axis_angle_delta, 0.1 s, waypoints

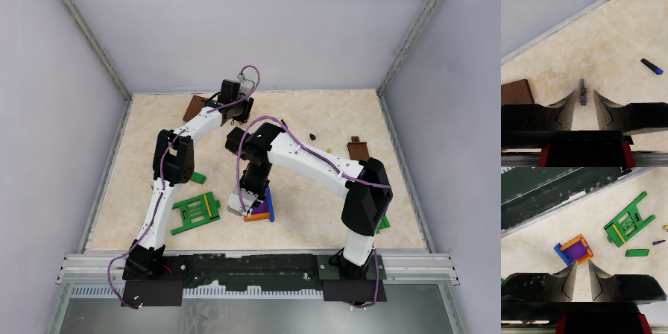R 179 3 152, -39 28 -88, 39 91 12, 23. L 599 31 40, 67 -37 -64, -49 -87 0, 37. Camera -108 -19 862, 48 3 -88, 0 -100 -3

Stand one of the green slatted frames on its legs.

right position: 0.1 0.0 0.0; rotation: 0.75 -0.43 -0.51 0.8; gripper: 2.4
left position: 0.5 0.2 -0.4; rotation: -0.75 -0.62 -0.24 0.9; gripper: 3.7
